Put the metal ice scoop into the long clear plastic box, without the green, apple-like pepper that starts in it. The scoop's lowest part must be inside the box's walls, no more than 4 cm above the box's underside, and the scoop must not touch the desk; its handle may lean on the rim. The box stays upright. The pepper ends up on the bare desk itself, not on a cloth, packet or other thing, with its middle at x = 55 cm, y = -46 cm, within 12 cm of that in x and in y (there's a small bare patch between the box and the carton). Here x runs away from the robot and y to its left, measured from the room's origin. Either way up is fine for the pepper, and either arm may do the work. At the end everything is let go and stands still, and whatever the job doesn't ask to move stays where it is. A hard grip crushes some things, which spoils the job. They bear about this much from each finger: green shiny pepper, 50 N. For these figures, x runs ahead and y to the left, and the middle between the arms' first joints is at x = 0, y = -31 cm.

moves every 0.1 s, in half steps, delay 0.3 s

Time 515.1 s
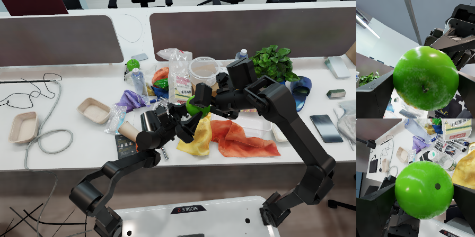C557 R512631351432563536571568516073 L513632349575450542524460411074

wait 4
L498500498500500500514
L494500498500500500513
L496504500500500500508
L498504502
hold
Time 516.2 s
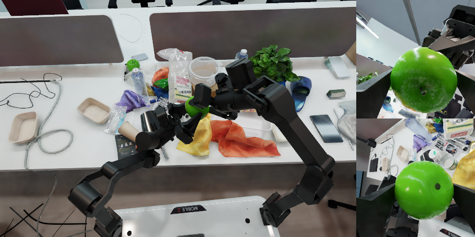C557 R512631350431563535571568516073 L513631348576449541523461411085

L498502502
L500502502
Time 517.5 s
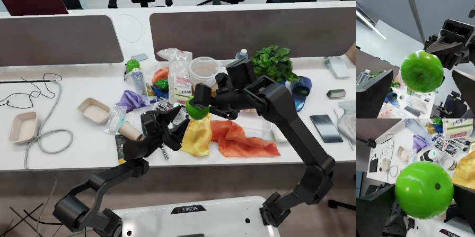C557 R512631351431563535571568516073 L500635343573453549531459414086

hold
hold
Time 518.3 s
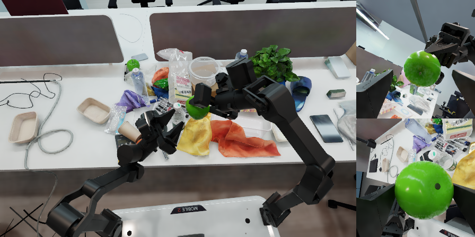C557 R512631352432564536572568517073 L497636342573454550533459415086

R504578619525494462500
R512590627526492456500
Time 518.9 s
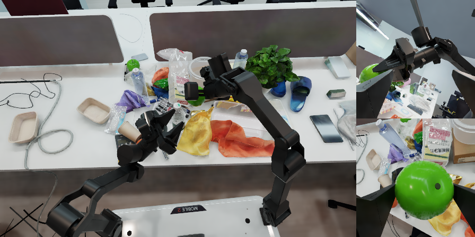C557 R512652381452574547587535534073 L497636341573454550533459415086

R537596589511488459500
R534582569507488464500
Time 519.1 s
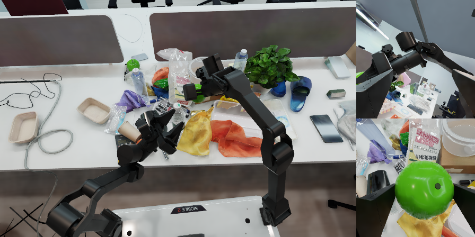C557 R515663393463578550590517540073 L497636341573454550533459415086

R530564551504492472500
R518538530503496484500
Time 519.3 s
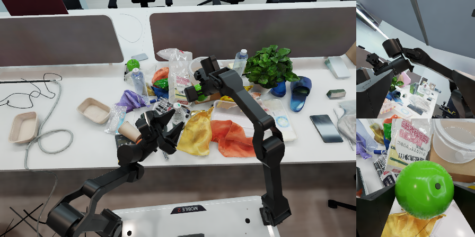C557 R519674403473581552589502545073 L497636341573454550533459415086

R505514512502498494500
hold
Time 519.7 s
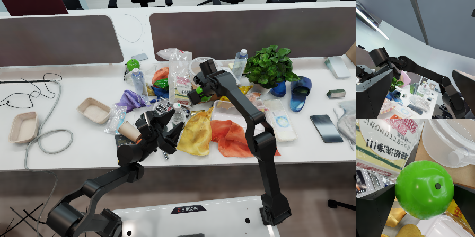C557 R524685411483583552586487550074 L497636341573454550533459415086

hold
hold
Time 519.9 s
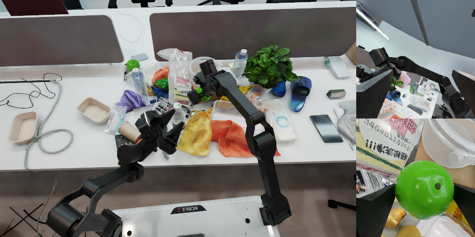C557 R524685411483583553586486550074 L497636341573454550533459415086

R502512500499504494500
R504524500499506488500
R504522500501506490500
R504524500501506488500
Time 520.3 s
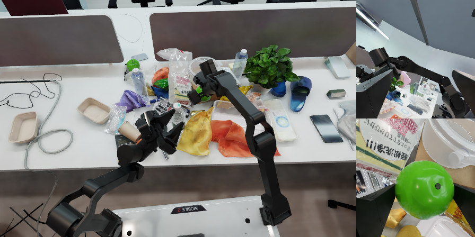C557 R524685411483583553586486550074 L497636341573454550533459415086

R504526502501506486500
R504526502501508486500
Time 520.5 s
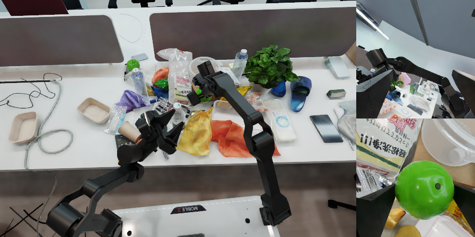C557 R524688411488584553586482548074 L497636341573454550533459415086

R504528500501508486500
R506530502499508486500
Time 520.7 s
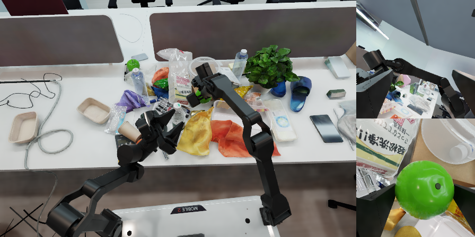C557 R524690411492584553586479547074 L497636341573454550533459415086

R504534502499506486500
R504536502499506488500
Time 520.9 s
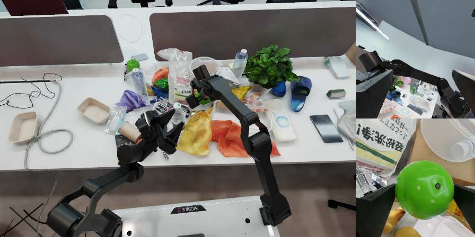C557 R524692411497584554586474545074 L497636341573454550533459415086

R502532500499504490500
R502520500499504494500
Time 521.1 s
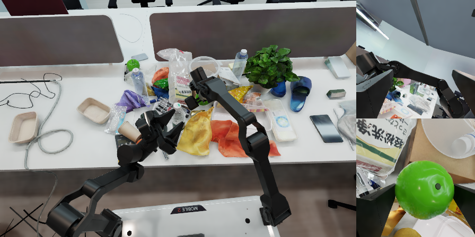C557 R525695411503584554585470543074 L497636341573454550533459415086

R502522500499502494500
R502522500499502494500
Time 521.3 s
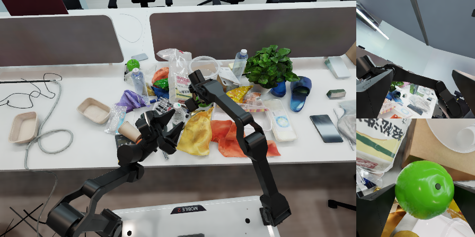C557 R525699412507584554585466541074 L497636341573454550533459415086

R502528500497502494500
R500528500497502494500
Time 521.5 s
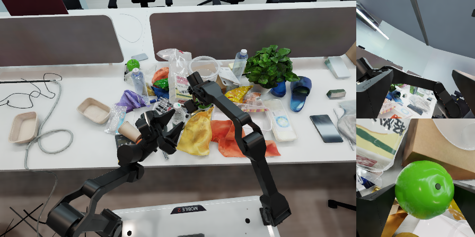C557 R525701411509584553584465541074 L497636341573454550533459415086

R500524500496502496500
R500524500496500496500
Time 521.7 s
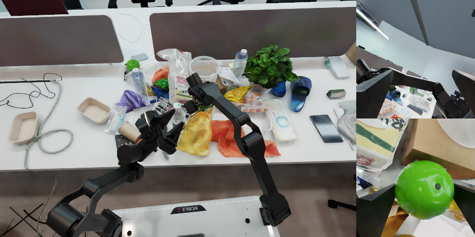C557 R526703412511584553584463541074 L497636341573454550533459415086

R500516500
R500510500
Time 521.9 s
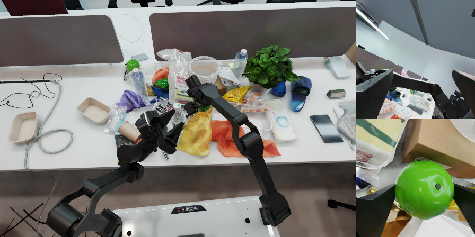C557 R526706412513585551583462541074 L497636341573454550533459415086

R502506500500500500514
R500508500500500500511
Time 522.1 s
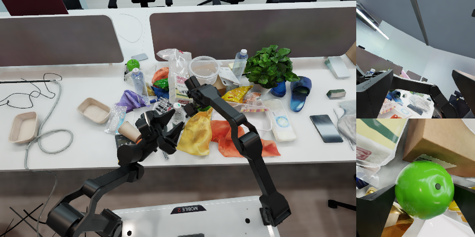C557 R526708411515585550583462541074 L497636341573454550533459415086

R500506500500500500506
R500506498
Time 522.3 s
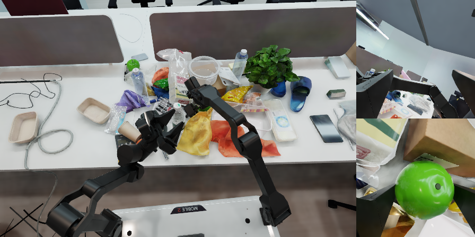C557 R526709411515585550583461541075 L497636341573454550533459415086

R500482498502498504500 L483488507504494498500
R500460498503498508500 L467472513506488497500
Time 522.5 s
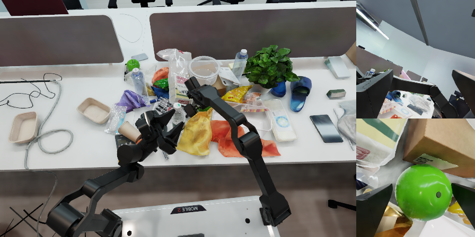C557 R526709412514585551583461541085 L497636341573454550533459415086

R502442498505498512500 L454464518508486495500
R500434498505496514500 L450460518510484495500
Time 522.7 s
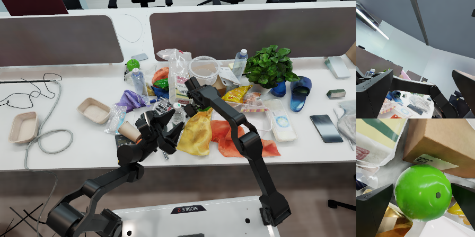C557 R526709412514585551583461541084 L497636342573454551533459415086

R505430486503500512500 L445460515510482495500
R506428472503502512500 L439454513512482495500
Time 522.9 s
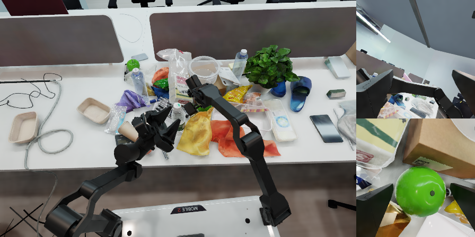C557 R525704412511584552584464541084 L493633343570451552536461415086

R510424453501508512500 L427448512515478493500
R511420441501512514500 L419440509517476493500
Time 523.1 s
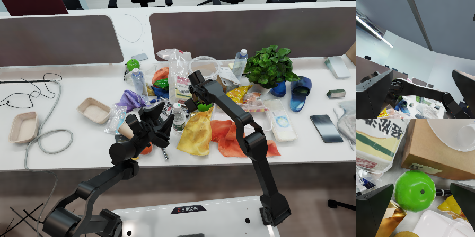C557 R526697411506584554585468541084 L488629345566448554540463416086

R516420431499514514500 L413438503518474496500
R518420429499514514500 L412438499518472496500
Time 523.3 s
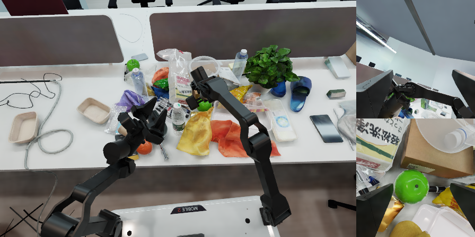C557 R527689408504584555587471539084 L481624347561444557546466418086

R522426426497514512500 L414436491518472496500
R522430424497514512500 L415438485520472496500
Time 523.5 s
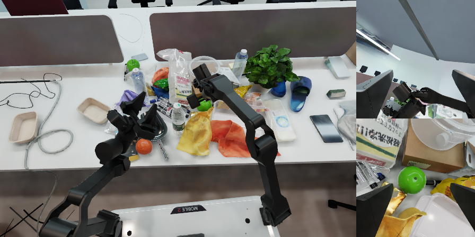C557 R528681402502584555590475535084 L473618348555440558552470420086

R529434422499514514494 L416438477520472498500
R531436420499516514494 L416438469520470500500
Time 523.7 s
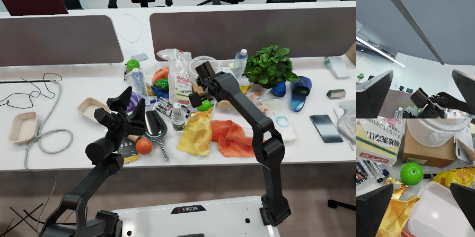C557 R530672396501584555593479530084 L464612348548435559559474424086

R533440418499514514489 L419438461520470500500
R533444416497514512489 L423440456520470500500
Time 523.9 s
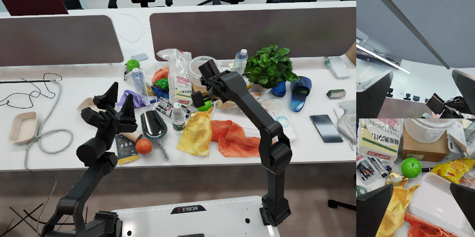C557 R532664388501584554595483526082 L456606346541430559566479428086

R528458434497512510489 L443454461516478501500
R522470454499508508489 L460464469512482501500
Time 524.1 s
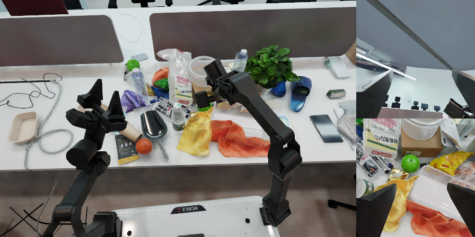C557 R535658380499584555597488520074 L448599343535426557573484434086

R510488477500504502489 L481484484506492500500
R503498492500500500489 L494494496
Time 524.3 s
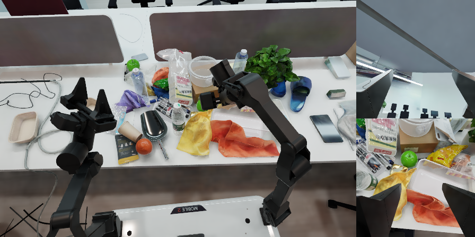C557 R538652372499584554598491516061 L440594339530422556580488441086

hold
R500502500498500500495
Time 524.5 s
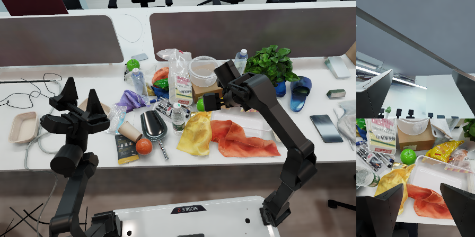C557 R540649369498584555599494513050 L437591336527421554582490444086

R498500500498500500505
hold
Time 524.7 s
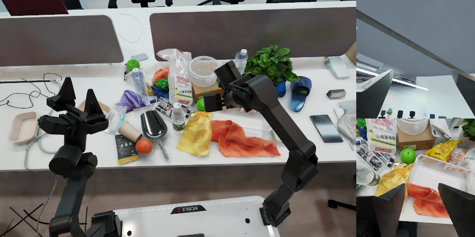C557 R540649368498584554599494513043 L437590336527420554583491445086

hold
hold
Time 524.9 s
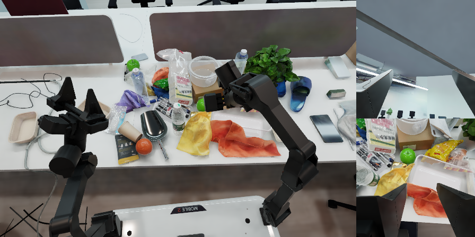C557 R540648368498584554599494513043 L437590336527420554583491445086

hold
hold
